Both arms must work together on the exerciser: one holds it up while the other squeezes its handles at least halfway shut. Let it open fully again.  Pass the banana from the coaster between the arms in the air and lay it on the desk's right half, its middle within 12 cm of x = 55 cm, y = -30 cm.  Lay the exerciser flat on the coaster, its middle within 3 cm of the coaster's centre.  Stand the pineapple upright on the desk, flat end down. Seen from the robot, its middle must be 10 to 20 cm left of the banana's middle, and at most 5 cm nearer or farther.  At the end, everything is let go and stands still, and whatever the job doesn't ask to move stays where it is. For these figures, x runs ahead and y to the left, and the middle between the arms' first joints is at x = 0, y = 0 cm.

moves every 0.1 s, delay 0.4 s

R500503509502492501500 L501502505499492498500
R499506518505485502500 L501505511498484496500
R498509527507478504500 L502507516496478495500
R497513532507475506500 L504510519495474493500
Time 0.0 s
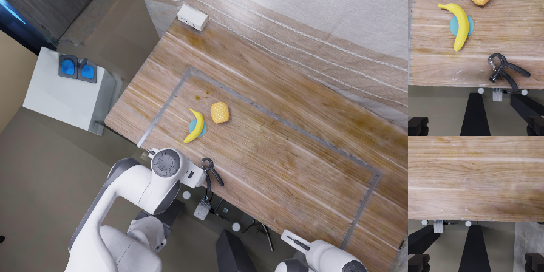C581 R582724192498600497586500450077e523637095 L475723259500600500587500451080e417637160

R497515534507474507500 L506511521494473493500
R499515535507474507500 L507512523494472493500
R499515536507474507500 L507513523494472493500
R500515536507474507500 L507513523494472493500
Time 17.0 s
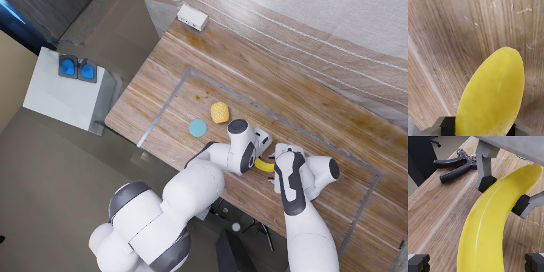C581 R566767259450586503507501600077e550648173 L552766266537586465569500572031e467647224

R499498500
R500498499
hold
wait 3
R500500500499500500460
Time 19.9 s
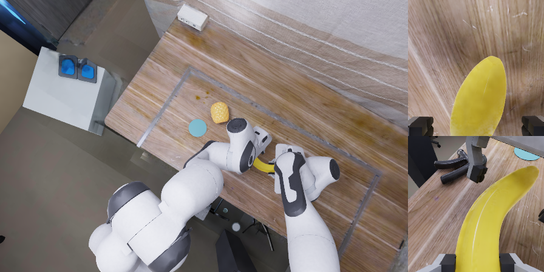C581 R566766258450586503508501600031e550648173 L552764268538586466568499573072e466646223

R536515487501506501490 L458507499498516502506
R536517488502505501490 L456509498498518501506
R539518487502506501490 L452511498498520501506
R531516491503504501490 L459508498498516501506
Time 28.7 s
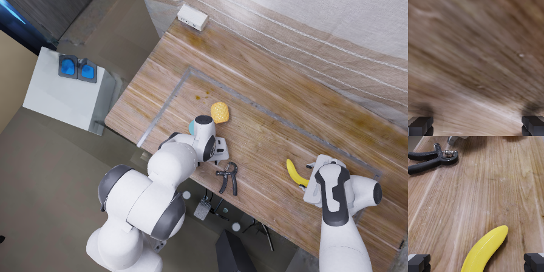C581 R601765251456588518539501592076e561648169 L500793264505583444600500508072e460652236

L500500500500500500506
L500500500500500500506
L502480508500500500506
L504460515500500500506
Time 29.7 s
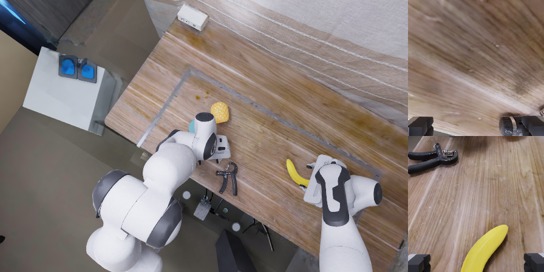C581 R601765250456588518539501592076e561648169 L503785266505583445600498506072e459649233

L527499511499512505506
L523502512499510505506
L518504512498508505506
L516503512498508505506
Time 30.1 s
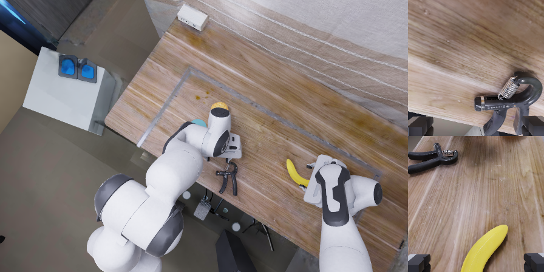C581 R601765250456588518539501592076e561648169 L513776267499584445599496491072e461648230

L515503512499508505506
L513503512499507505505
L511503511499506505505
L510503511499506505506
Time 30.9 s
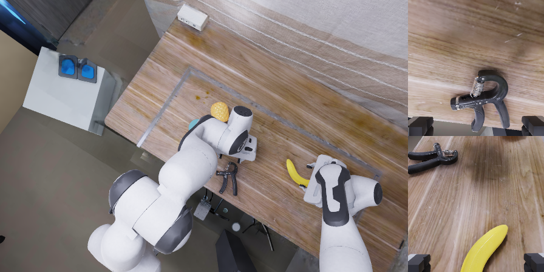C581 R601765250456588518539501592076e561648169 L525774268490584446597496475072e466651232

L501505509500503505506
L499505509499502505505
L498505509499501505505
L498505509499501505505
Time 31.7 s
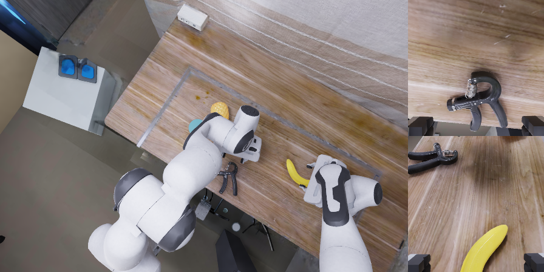C581 R601764251456588518539501592076e561648169 L528773269486583447595497470072e468653233

L499498501500499500505
L499498499500500500505
L499498498500500499505
L499498498500500499505
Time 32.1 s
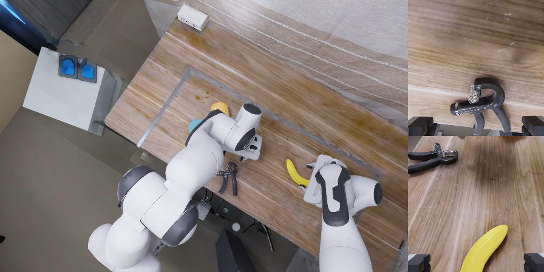C581 R601764251456588518539501592076e561648169 L528775271483583447595500469072e469655234

L499498498500500499505
L499498498500500499505
L499498498500500499505
L499498498500500499505
L499498498500500499505
L504509489500505499505
L509520479500509499505
L511526474500512500505
L508534476501510500505
L503537481502507499505
L499537487502504499505
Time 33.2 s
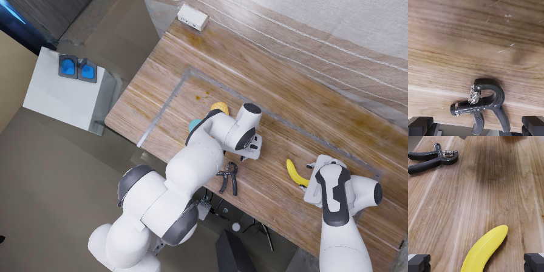C581 R601764250456588518539501592076e561648169 L528775271482582446595500469072e470656235

L495533491502502499505
L496527494502502499505
L497523495502502498505
L499519496502502498505
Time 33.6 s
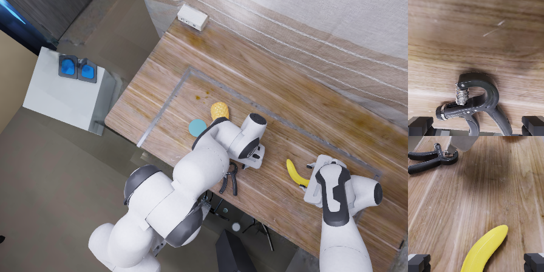C581 R601764250456588518539501592076e561648169 L530781263478582447592500462072e472658234

L499518496502502498505
L500517496502502499505
L500517495502502499505
L500518495502502499505
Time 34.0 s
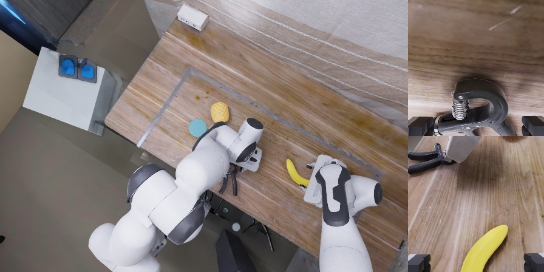C581 R601764250456588518539501592076e561648169 L528787260478582447592500462072e474659235

L501516496502502499505
L501513498502502499505
L502511500502502499505
L502510501502502498505
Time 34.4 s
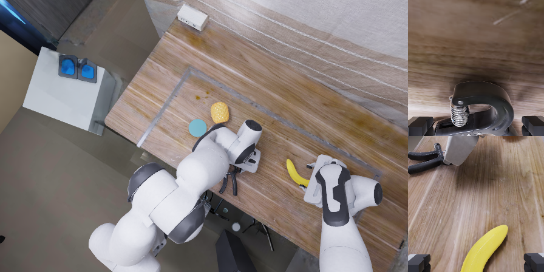C581 R601764250456588518539501592076e561648169 L528789259478582447592500462072e474660236

L502509501502502498505
L502509501502502498505
L501508500501502499505
L501506500501501500505
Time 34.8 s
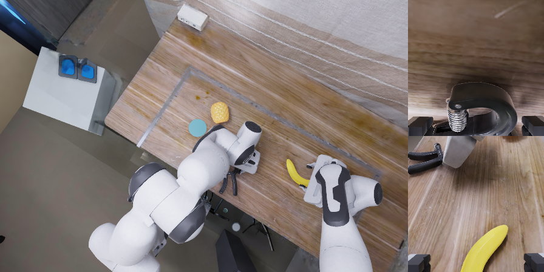C581 R601764250456588518539501592076e561648169 L527791258477582447592501462072e474660236

L500504500500501500505
L500501501500500500505
L500500502500500500505
L500499502500500500505
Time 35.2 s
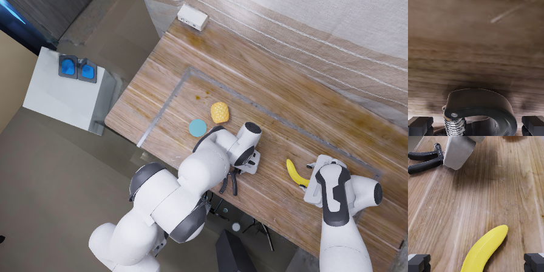C581 R601764250456588518539501592076e561648169 L528792258478583448592500461072e475661236

L500499502500500500505
L500499502500500500505
L501499501500500500505
L501499501500500500505
L501499501500500500505
L501499501500500500505
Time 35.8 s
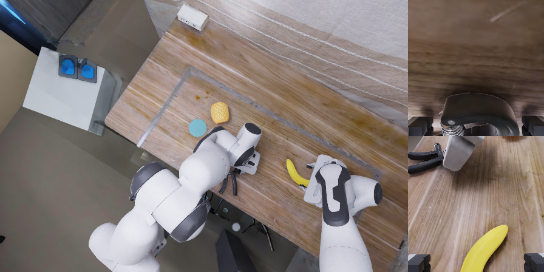C581 R601765250456588518539501592076e561648169 L528793258478583449592500460072e475661236

L501499500500500500505
L501499500500500500505
L500499500500500500505
L500499500500500500505
L500499500500500500460
L500499500500500500460
L500499499500500500460
L500499499500500500460
L500499499500500500460
L500499499500500500460
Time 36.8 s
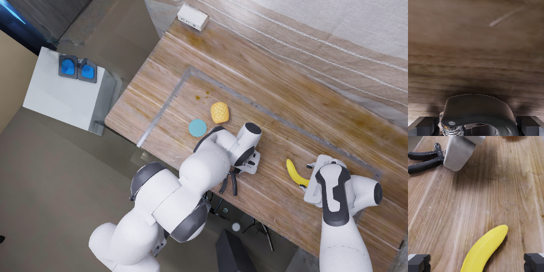C581 R601765250456588518539501592076e561648169 L528793259478583449592500460059e475661236

R487494505500503499500 L500489501
R474489509499507499500 L500479502
R462484513499510498500 L500470503500499501490
R453479515499513497500 L499465509499493501490
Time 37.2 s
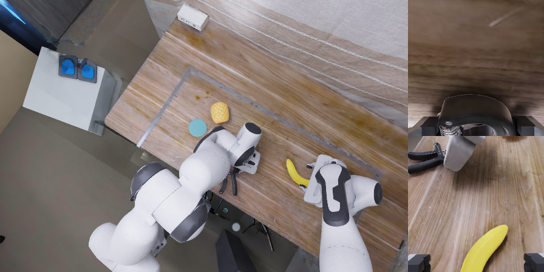C581 R601765251456588518539501592076e561648169 L528793259478583449592500460056e475661236

R449476513500514497500 L499464514499488501490
R450475509500515497500 L499466518498483501490
R451475507500516498500 L500468521497480501490
R452475505500516498500 L500469523497478501490
R454476505500516498500 L501471523497478501490
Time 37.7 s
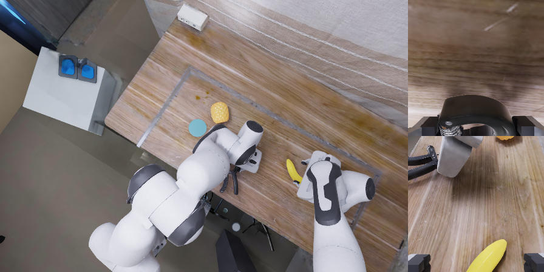C581 R593762255457589519544502590076e558646168 L529787261479584450592500461056e474658234

R453477505500516497500 L503471523497478501490
R453477505499516497500 L503470522497478501490
R454478504499515497500 L504471522496478501490
R454478504499515497500 L504470522496478500490
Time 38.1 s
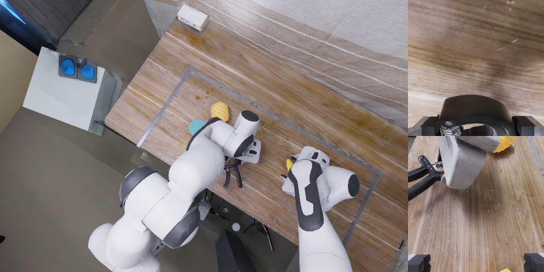C581 R580756260461590522553502585076e552642164 L529780268487584448597500475056e470655234

R456478504499515496500 L504470523496478500490
R459479503499514496500 L503472522496479500490
R470484499499511497500 L502477515496483500490
R475486498500510497500 L502480512496485500490
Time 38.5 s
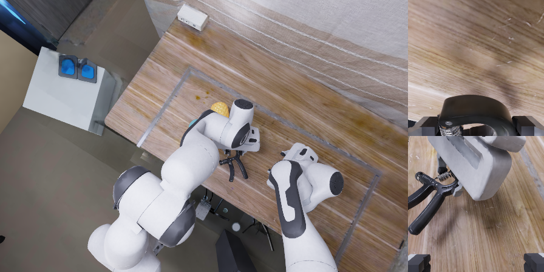C581 R566750265465590526563502577076e547640161 L529773276497585447600500494056e467654234

R480488497500509497500 L503482509496487501490
R482489497500509497500 L503483508496487501490
R482489497500508497500 L503484507496489500490
R483490496500507497500 L502485506496490500490
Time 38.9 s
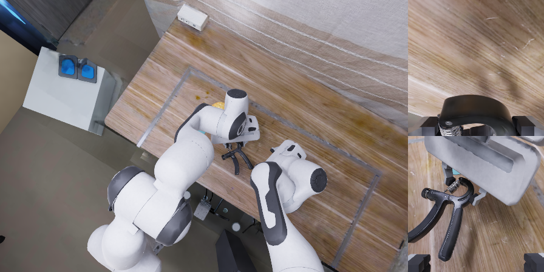C581 R555745268469591528571502571076e543638158 L530767283506585447599499510056e465653234

R485491496501506498500 L501487505496491500490
R487492496501506498500 L501488504496491500490
R488492495501506498500 L501488504496491500490
R489493495501506498500 L501488504496492500490
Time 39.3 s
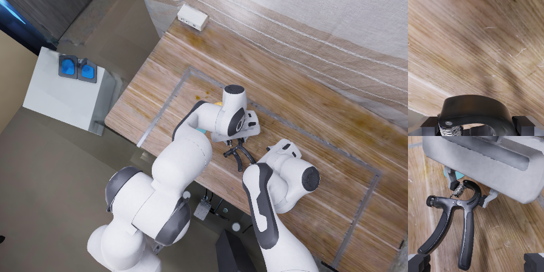C581 R550743270472592528574502567076e542637157 L531764286510585448598499518056e464652234

R489493495501506498500 L501488503496492500490
R491494495501505498500 L501489502496494499490
R494494494501504498500 L501491500496495499490
R496495494501503498500 L500492499496495499490
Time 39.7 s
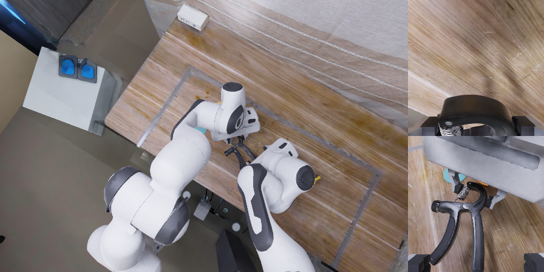C581 R547742271473592529576502565076e541637157 L531762288513585448597500523056e464652235

R497495494501503498500 L500492498496495500490
R497495493501503498500 L500492498496496500490
R497495494502503498500 L500493498497497500490
R496496494502503499500 L500495499
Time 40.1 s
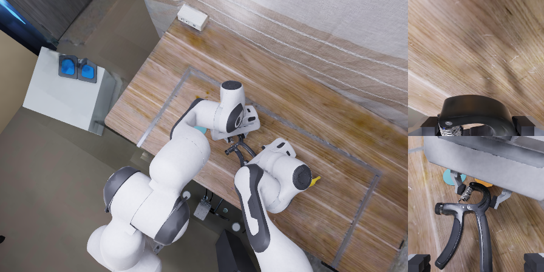C581 R545741271474592529577502563076e541637156 L531761289514585449597499525056e463652235

R496497494 L501498499
R498499495
R500500498 L501501499
hold
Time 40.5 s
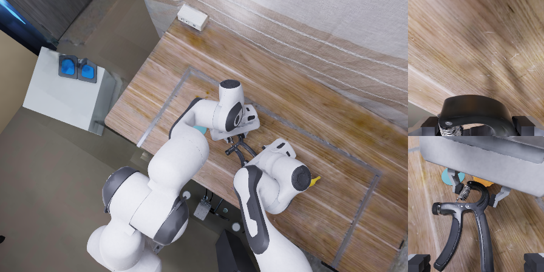C581 R545740271475592530578501562076e541637156 L531760289515583447596500528056e463652235

R501501502
R501501502
R501501502
R501501502
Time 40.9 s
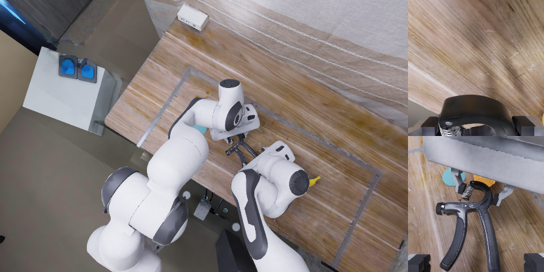C581 R544740269476592531579500561076e540636153 L531759289516583446596500529056e462652234

R501501502
R501501502
R501501502
R501501502
R496515507499499500500
R492528512498498499500
R488537516497498499500
R489532516
R490530516
R491525516
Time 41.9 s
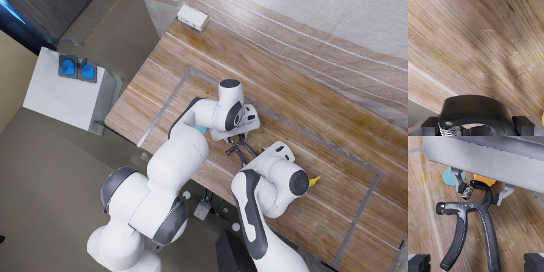C581 R544741269476592531579500561076e540636154 L531759289516583446596500529056e462652235

R492522515
R492519513
R493516512
R494514511
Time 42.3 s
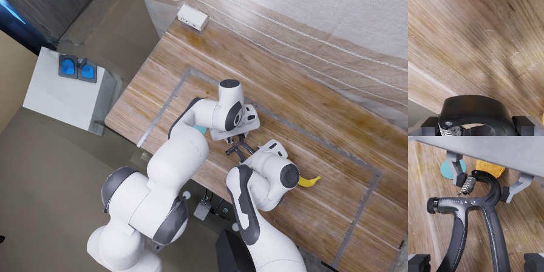C581 R542750271477594527578501562076e539639161 L531759289516583446596500529056e462652235

R495512510502498502500
R496511509502498502500
R496510509502498502500
R497510509
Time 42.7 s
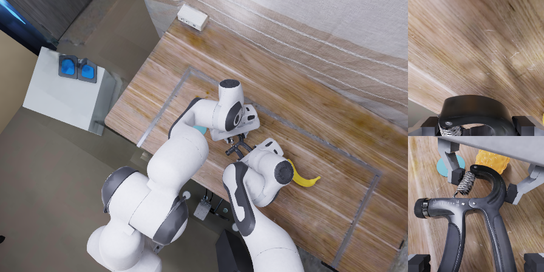C581 R540756273478594527579501561076e539642166 L531759289516583446596500529056e462652235

R498508508
R498506507
R499503506
R499502506
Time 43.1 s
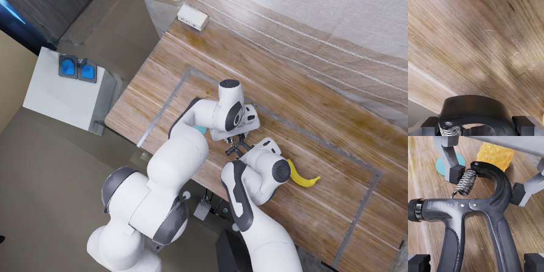C581 R539758274478594527579501562076e538644168 L531759289516583446596500529056e462652235

R499501506
R499501505
R500501505
R500501503
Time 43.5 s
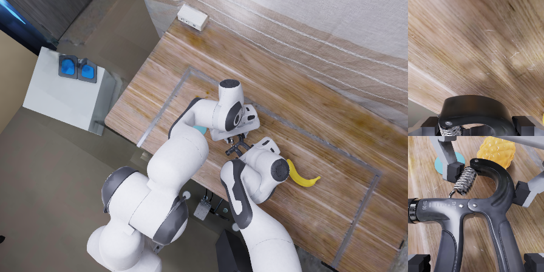C581 R539760275478594527578501562076e538644170 L531759289516583446596500529056e462652235

R500501502
hold
hold
hold
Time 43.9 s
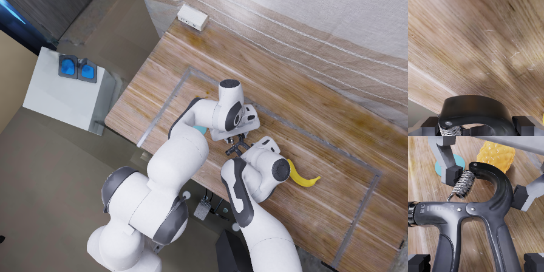C581 R538760276476593528578501563076e538645170 L531759289516583446596500529056e462652235

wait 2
R500499500500500500488
R501499500500499500488
R503499502500496500483
R505499503499494500489
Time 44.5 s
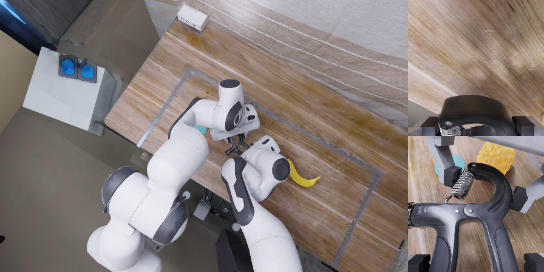C581 R538760277476593528578501563076e538645171 L531759289516583446596500529056e462652235

R507499503499492500478
R506499504499493501486 L500500499499497501490
R506499504499495501488 L500500499499497501490
R505498504498500501492 L501500499498496501490
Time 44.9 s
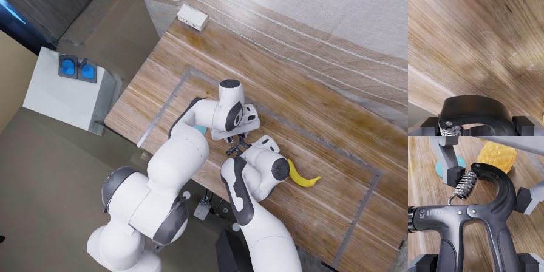C581 R538761277475593528576501565058e539645171 L531759289515583447596499527056e462652235

R504498504499501500492 L501500499499497500490
R504498504499501500492
R504498503
R504498503
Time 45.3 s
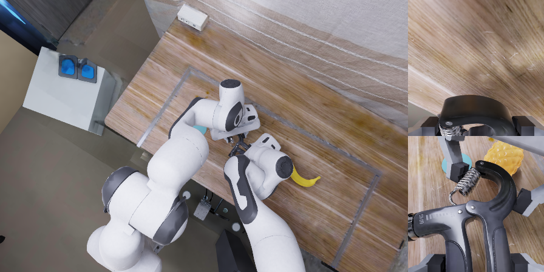C581 R539761277473593526570501571048e540646171 L531759289515583447596500527056e462652235

R504499503
R503499503
R503499503
R502499503499503500490
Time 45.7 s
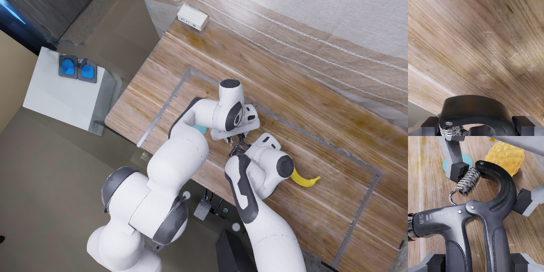C581 R539761277472593526570501572048e540646171 L531759289516583447596500528056e462652235

R502499503499503500490
R501500502499503501490 L499501498
R501500502500504501490 L499501498
R501500502500504501490 L499501498
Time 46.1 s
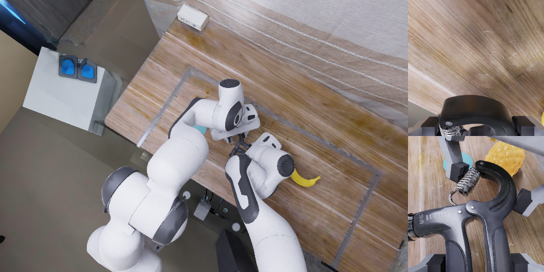C581 R540760277473593525569501572048e540646171 L531759289516583447596500529056e462652235

R501499502500504501490 L499500498
R502499502500504501490
R502499502500503501490
R502499502500503501490
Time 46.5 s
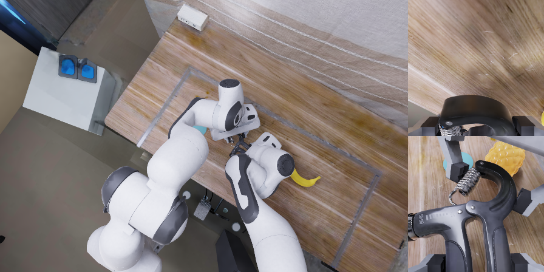C581 R540760277473593524569501573048e540646172 L531759289517583447596500529056e462652235

R502499502500503501490
R500499501500506501514
R499499500500508500511
R497499498501508500524 L498500498
R497501495502505498513 L494501498501506500490
R496501493502502497510 L494501498501506500490
R492503489501499497500 L495498501501506500490
R497488485502496497500 L496498501501505500490
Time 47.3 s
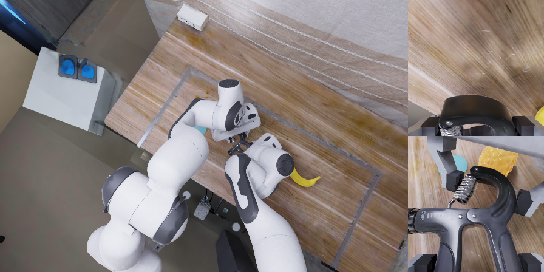C581 R539760278473593525576504565066e540646172 L533759289519583447594500534056e462652235

R503474481502494496500 L497497500501504500490
R506468480502493496500 L498497500
R513460472502493496500 L498499500
R520456465502492497500 L498502500
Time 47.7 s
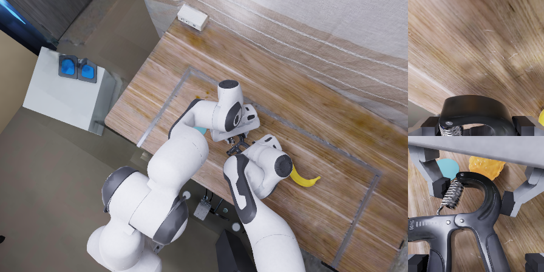C581 R539760279475593528582505557078e540646171 L531760289518583447595500532056e462652235

R522458460501491497500 L499503500
R519464452499490498500 L489501510500497500490
R516470449499489498500 L478500518500495499490
R514474447498489498500 L466499525500493499490
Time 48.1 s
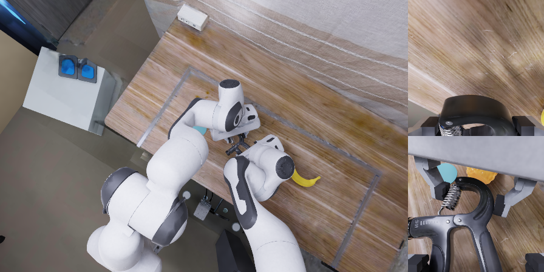C581 R542753278477593530583503555078e540643168 L531759289516583447596500528056e462651234

R508482453498489498500 L469499522500494499490
R508482453498489499500 L467498521500493499490
R509482453498489499500 L468498520500493499490
R512480451499488499500 L465498520500493499490
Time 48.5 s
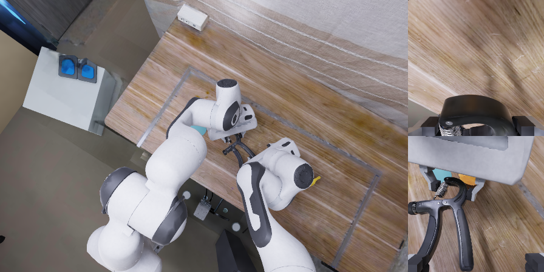C581 R551741273478592532584501554078e542638158 L527760290516583447596501529056e461651235

R508484455499488498500 L472498516500494499490
R509482454499488498500 L471502517500494499490
R509482454499487498500 L471506518501494499490
R511480452499487499500 L468510520501493499490
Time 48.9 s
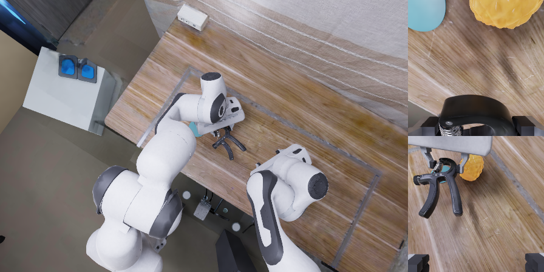C581 R557734267478592531585502553078e543634149 L515761297518583447594501534056e458651237

R507485456499487499500 L474510518501494499490
R507484456499487499500 L475516519501493499490
R507484455499487498500 L476523520501493499490
R509482454499487498500 L474529523501493499490
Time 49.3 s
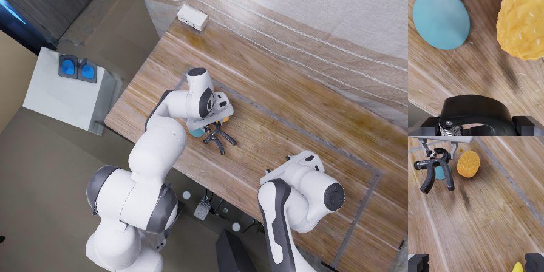C581 R564727260479593531585502553078e544632141 L505762302521583448592501539056e455651238

R505487458500487499500 L481526521501493498490
R505486457500487499500 L481529524502493498490
R506486457500486499500 L481530526502492498490
R507485456500486499500 L481531529503492498490
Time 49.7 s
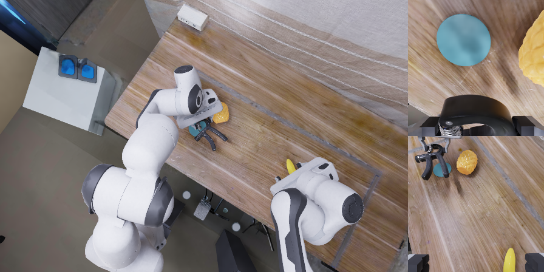C581 R571720254479593531585502552078e545631134 L495766306523583448590502543056e452653241

R504488460500486499500 L485528528503492498490
R497495467500486499500 L493529524503493497490
R489502474500486499500 L501529520502494497490
R485508479499486498500 L506528518502495497490
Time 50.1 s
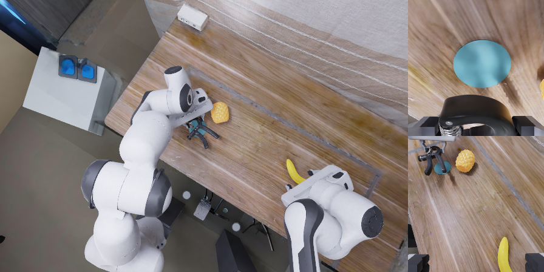C581 R578713247479593531586502552078e545630126 L486773309524582449589503546056e450656245

R484512481499486498500 L508526517502496497490
R484512481499486499500 L508522517503496497490
R483511482499486499500 L508517516503496497490
R485509484500487499500 L509515516503495497490
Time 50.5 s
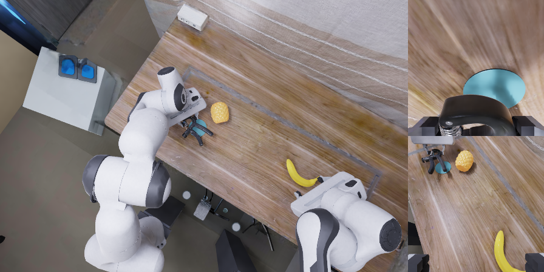C581 R582708243479592532586502552078e544630121 L480781312526582449587503549056e449660249

R488505489501490498500 L509513515503495497490
R492502493501492498500 L509514515503495497490
R496500497501495499500 L509514514503496497490
L509514514503496497490
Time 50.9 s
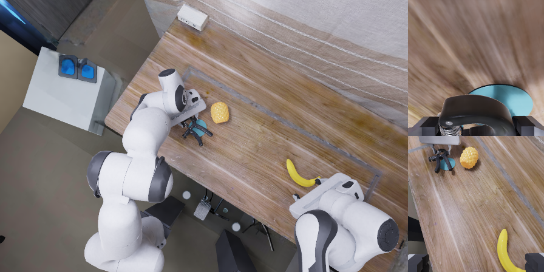C581 R580710240477593529583503555078e544630120 L480786313525582449587503549056e450663251

R501500502 L509511514503496497490
R502500503 L509508514503495497490
R502501503 L510506514503495497490
R502501503 L510505514503495497490
